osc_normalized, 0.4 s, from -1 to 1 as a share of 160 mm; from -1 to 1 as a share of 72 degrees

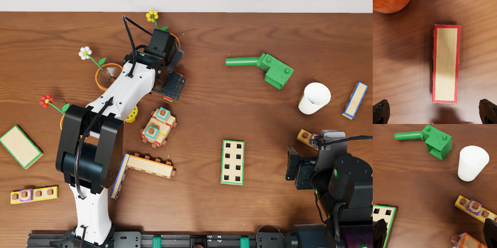R 209 -244 217, 80 2 -60, 3 -100 1, 82. L 449 95 72, 31 -12 -94, -40 -92 -1, 74. Camera 24 31 901, 34 0 -94, 0 -100 0

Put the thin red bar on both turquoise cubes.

[0.000, -0.007, 0.000, 0.000, 0.000, 0.000, -0.85, 0.001, 0.000, 0.001, 0.000, 0.000, 0.000, -0.66]
